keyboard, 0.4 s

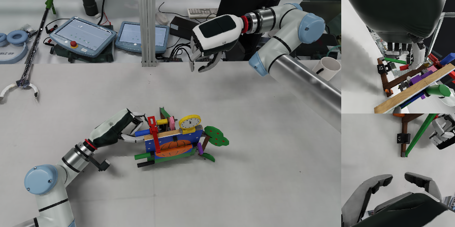R 116 579 539, -37 90 -24, -89 -42 -20, 25, tips 25 110 203, 29 147 205, 11 102 144, -14 105 142, -31 108 141. L -33 679 348, 98 8 -17, 18 -18 97, 13, tips -27 106 206, -30 133 209, -15 98 148, 10 103 143, 26 109 141. Camera 804, 4 85 52, 100 -4 0

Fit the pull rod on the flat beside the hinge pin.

R> z6 L> a4 r3 e4 l1 x13
